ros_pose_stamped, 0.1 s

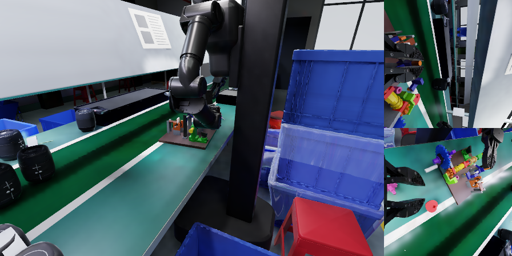R 147 -310 192, 24 52 -82, 91 -43 0, 30. L 164 13 183, 86 -50 -11, -50 -87 1, 12. Camera -341 1039 533, 40 -83 -38, -90 -43 0
right_pose: {position: {x: 0.1466, y: -0.3099, z: 0.1917}, orientation: {x: -0.805, y: -0.511, z: -0.253, w: 0.163}}
right_gripper: {position: 0.0304}
left_pose: {position: {x: 0.1640, y: 0.0125, z: 0.1826}, orientation: {x: 0.720, y: -0.189, z: 0.644, w: 0.178}}
left_gripper: {position: 0.0124}

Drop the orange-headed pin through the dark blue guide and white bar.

right_pose: {position: {x: 0.1468, y: -0.3101, z: 0.1918}, orientation: {x: -0.806, y: -0.510, z: -0.253, w: 0.163}}
right_gripper: {position: 0.0352}
left_pose: {position: {x: 0.1641, y: 0.0125, z: 0.1826}, orientation: {x: 0.721, y: -0.189, z: 0.643, w: 0.177}}
left_gripper: {position: 0.0000}
